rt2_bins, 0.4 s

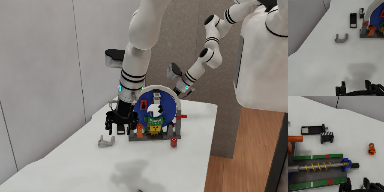R 376 -196 61, 59 1 -80, 27 -95 18, 33. L 380 246 181, 32 -24 -92, -82 -55 -15, 48. Camera 117 763 515, 32 -88 -37, -94 -34 0

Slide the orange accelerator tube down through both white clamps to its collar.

0 168 105 124 143 132 100 121 128 128 128 128 128 128 59
